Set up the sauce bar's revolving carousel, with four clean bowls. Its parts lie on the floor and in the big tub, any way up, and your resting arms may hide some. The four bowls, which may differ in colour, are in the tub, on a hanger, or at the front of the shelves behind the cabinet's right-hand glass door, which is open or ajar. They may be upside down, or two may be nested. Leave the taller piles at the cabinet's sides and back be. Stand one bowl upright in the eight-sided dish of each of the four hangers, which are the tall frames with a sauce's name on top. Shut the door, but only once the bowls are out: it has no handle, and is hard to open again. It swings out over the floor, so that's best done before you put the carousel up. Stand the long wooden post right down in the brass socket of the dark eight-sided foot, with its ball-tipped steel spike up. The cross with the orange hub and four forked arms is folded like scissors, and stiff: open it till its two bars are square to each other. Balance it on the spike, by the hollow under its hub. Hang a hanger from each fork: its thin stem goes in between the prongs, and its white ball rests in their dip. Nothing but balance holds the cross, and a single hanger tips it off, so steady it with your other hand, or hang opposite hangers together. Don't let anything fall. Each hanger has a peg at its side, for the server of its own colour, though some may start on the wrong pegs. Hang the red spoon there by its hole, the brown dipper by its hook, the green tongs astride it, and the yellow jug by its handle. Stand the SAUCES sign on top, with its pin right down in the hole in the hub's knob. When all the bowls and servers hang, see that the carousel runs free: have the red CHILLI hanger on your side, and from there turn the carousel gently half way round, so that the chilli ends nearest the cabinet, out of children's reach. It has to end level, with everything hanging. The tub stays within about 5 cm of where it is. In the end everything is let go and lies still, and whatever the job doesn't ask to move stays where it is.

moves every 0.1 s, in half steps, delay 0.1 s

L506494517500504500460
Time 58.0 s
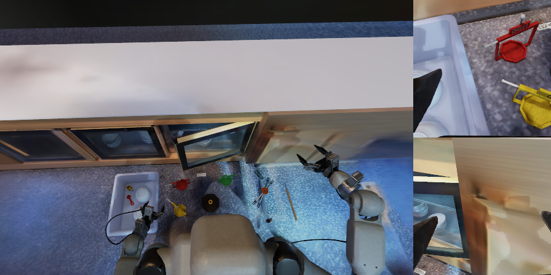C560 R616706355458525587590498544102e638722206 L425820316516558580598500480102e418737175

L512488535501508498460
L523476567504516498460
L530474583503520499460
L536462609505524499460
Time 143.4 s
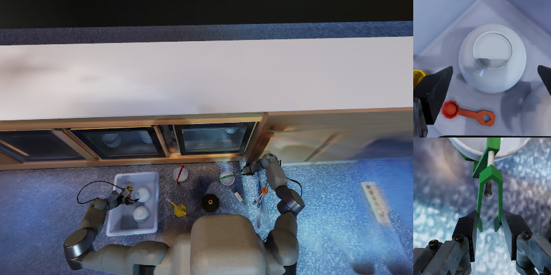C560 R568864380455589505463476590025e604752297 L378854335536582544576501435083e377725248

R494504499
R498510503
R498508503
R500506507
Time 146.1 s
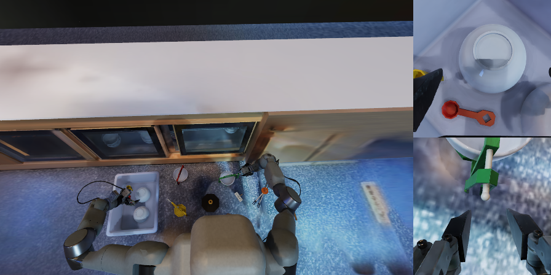C560 R567866381455589505462476590038e601752300 L378854335536582544576501435100e377725248

hold
R508484498 L504512505
R515468497 L510524511
R523448497502502501500 L515530514
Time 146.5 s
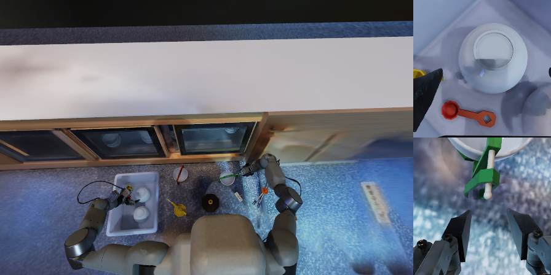C560 R569865380455589505463477590038e603751298 L378855336536582544576500435100e378727249

R522438494501504503500 L513530514
R515434483500516504500 L506528513
R505432475499526506500 L507524511
R496430459498534508500 L505522507
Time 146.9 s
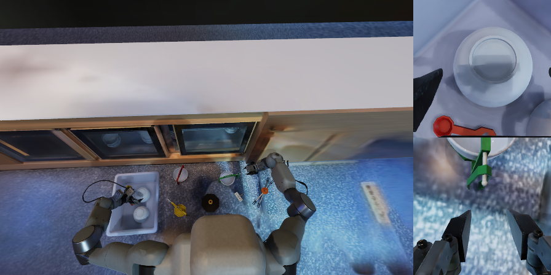C560 R574852378454588509473476593038e616749290 L381861339537582544576500435100e381733252

R492424458497540510500 L505522507
R489434459497536510500 L505522507
R490444466499530509500 L505520507
R492460474500520504500 L503518506
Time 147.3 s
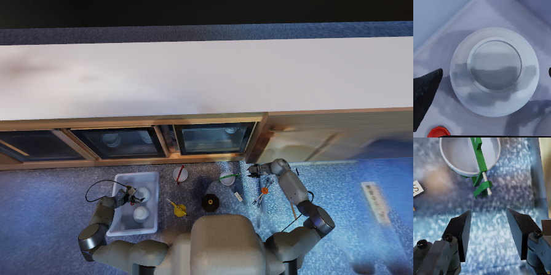C560 R574839371453586520502478598038e629745274 L383866341537582544576500435100e384737255

R496472479501514503500 L502516504
R493484492501506503500 L502516504
R499496495 L504516505
L502510504
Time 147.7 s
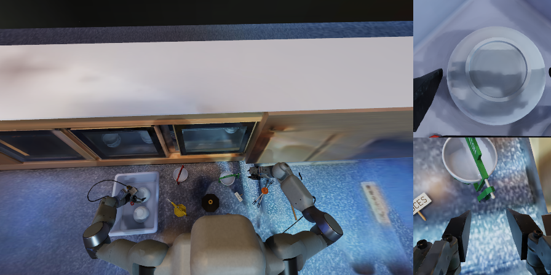C560 R574834368454585524511479597038e634743267 L384869342536582544576501436100e386740257

hold
L497500498
hold
hold
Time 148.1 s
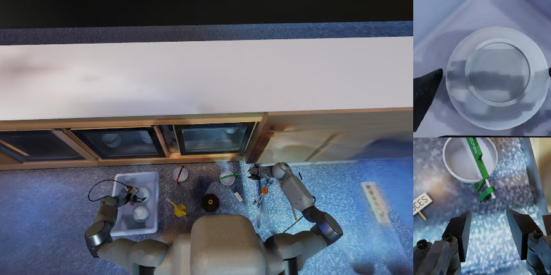C560 R574834368453585524511479597038e634743267 L384870342536582544577501436100e387741258

L499500497500500500460
L499500497500500500460
L499500497500500500460
L499500497500500500460
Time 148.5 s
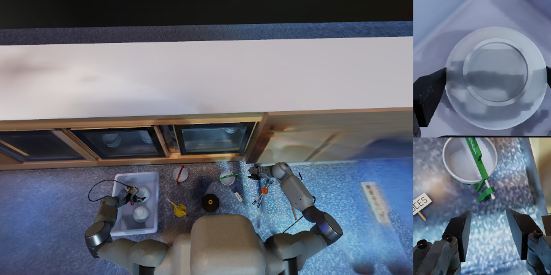C560 R574834368453585524511479597038e633743267 L384870342536582544576501436090e387741258

L499500497500500500460
L499500497498500499460
hold
hold
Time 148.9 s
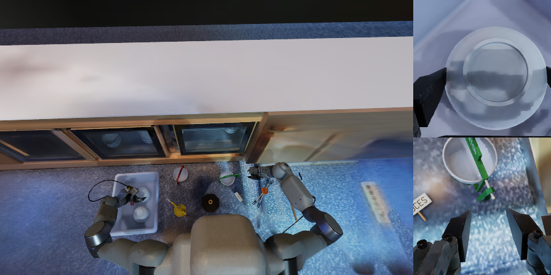C560 R574834368453585524511479597038e633743267 L384870342537582544576500435090e387741258

hold
hold
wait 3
R486498492497500505489 L500480500
R472496484492502509489 L500460500
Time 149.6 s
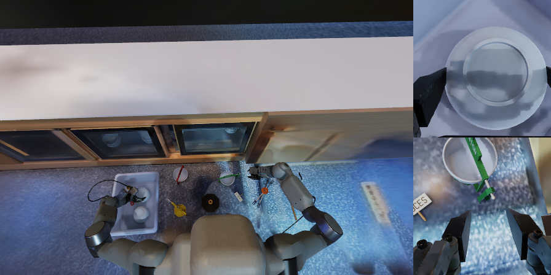C560 R574834368453585524511479597038e633743267 L384870342537582543577500436090e387741258

R454494471486502515492 L505430499500498493490
R443494460483502520500 L515414497497496485490
R425492449479502527500 L527396493494494475490
R412492441475502532500 L535384488490490466490
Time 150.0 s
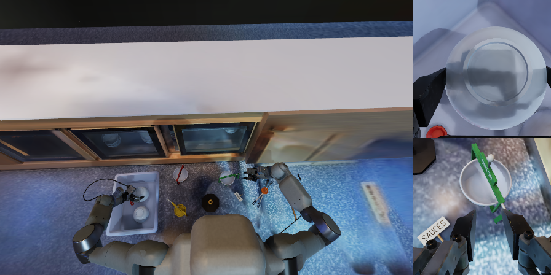C560 R563832362442580516514490598027e632745267 L385856340541581542578492438090e380731252

R401490435470504536500 L541384485487488462490
R397488431469504537500 L548392482485488461490
R398490429469504537500e464548479 L566414471486488460490
R395490430469504537500e458552478 L578432462486486457490e491478467
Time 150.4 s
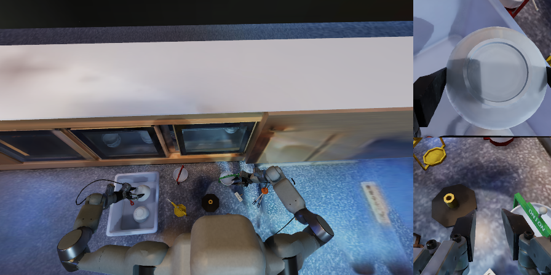C560 R542828349423564503515514598027e627752266 L394834337559571539578464449090e375720247

R395488430469504537500 L597458448482486455490e496492467
R397488431469504537500 L607470444483486453490
R397490431469504537500 L606480441484488456490
R396492428469504537500 L601486443484488460490
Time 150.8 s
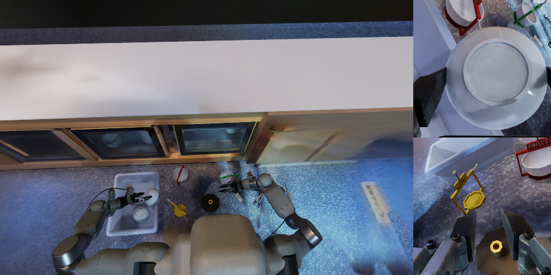C560 R519824336408539494510539592027e617762262 L413825328575553540566435463090e374718241

R396490428469504537500 L603484442482488459490
R396490428469502537500 L610484439482488455490
R401492431470502536500 L612476438482486452490
R408494435472502532500 L613470437480486451490
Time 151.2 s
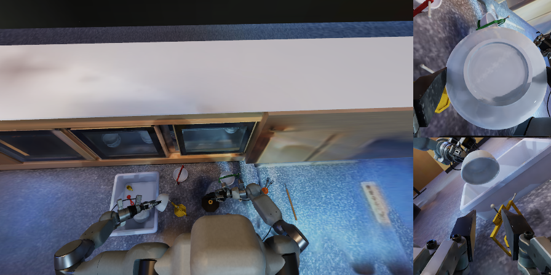C560 R497820323401510491498558581027e605771257 L433821318583534544546414479090e375720237

R429496447476502525500 L606456441482486452490
R444498458482502519500 L599446446482486452490e509520466
R461500468487500514500e480508498 L582450455485490459490e508516467
R468500472488500512500e489504503 L566454467490490466490
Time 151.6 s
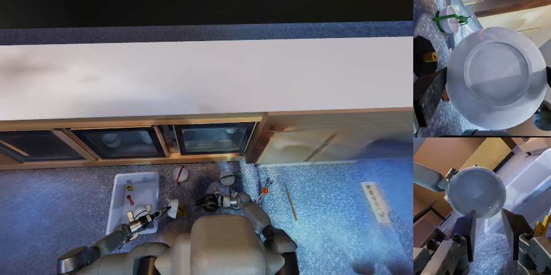C560 R483818313401491492488568572027e595776253 L452813307586512550516401495090e376723233

R484504484494500503500 L544464480493492477490
R492504493 L535474479494494483490
R500502496 L519484491499498490490
R500504496 L510490494
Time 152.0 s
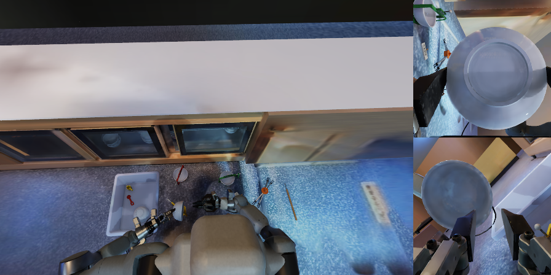C560 R480818311401487493486570570027e593777253 L460807303584502554501400501090e377725230

R500504496 L502494501
R500504496 L502494501
R500504496 L502494501
R500502496 L502494501
R502502497 L502494501
L502494501
L499496502
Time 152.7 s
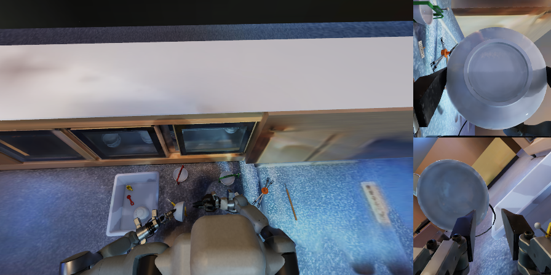C560 R480818311401488493486570570027e593777253 L461807302584501554500400501090e378725230

hold
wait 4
R471496497501498503500
R450490494
R449488496
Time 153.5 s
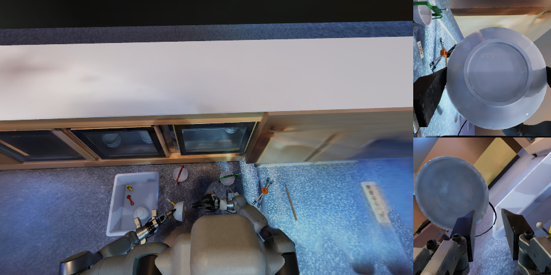C560 R477818310401487492485571569027e592777253 L461806303584500554500400500090e377725230

R462490498
R468492500e495500516
R470490499e498498520
R480494498
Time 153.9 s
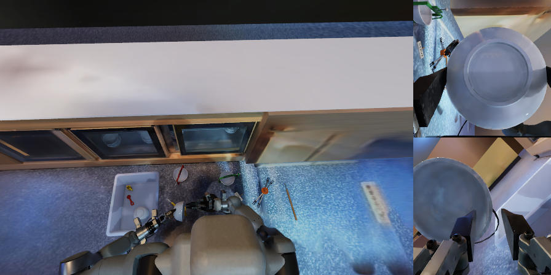C560 R469816309401486492485571569027e589778254 L461807303584500554500400501090e377725230

R484496500
R483494502
R481494501
R483494502e498498515
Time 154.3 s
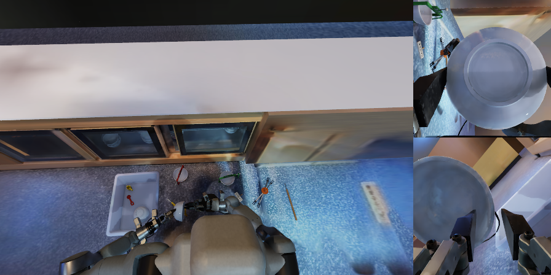C560 R466816309401487492485571569027e589778255 L461807303584500554500400501090e377725230

R483494502e499498518
R487498502
R494498503
R495498504
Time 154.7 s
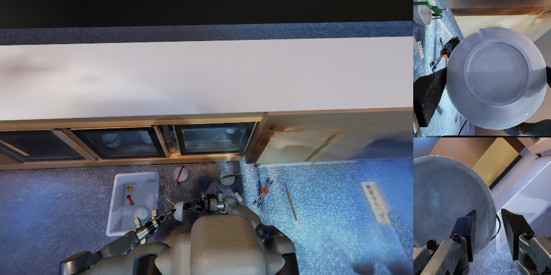C560 R464815308401487492485570569027e588778257 L461807303584500554500400500090e377725230

R498498503
R498498503
R498498503
R498498503
R498498503
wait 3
R500500500500498500473
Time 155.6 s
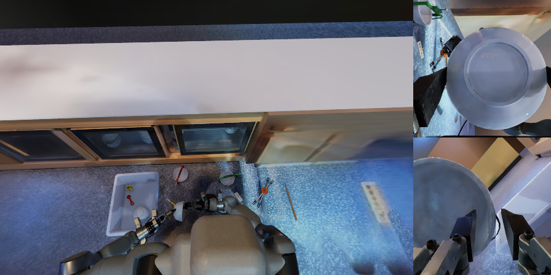C560 R463815309401487492485570570027e588778257 L461807303584500554500400500090e377725230

R500500500500498500473
R500498500500500500483
R500500500500500500492
R501500498500500500492
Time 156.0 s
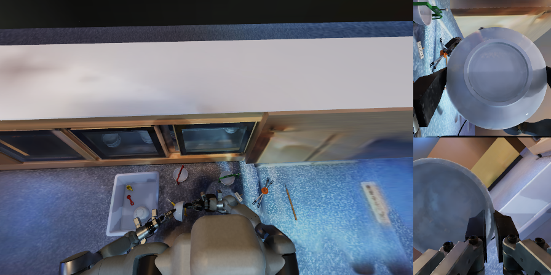C560 R463815309401487491484570570009e588778258 L461806303584500554500400500090e377725230

R501500498498500499492
hold
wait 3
L501502498500500500514
L501502498500500500510
